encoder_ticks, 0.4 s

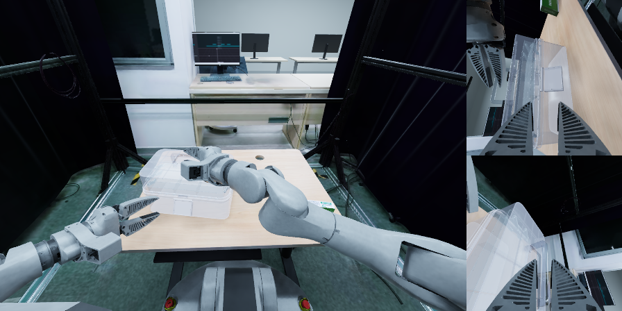R joints -39 -30 -64 -129 -43 -44 29, 412 177 219, 72 63 -28, 39 -4 92, 27. L joints 127 51 -31 -115 34 -30 -2, 288 273 106, 79 -54 -31, -34 4 -94, 48. Base. Camera -125 23 574, 84 0 -54, 0 -100 1
1606,1704,1318,579,1564,1543,2379,27,3492,2633,1700,744,2437,1702,2031,48,0,0,2048

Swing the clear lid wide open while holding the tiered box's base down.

1637,1748,1331,670,1604,1589,2364,26,3470,2646,1718,760,2434,1705,2031,47,0,0,2048
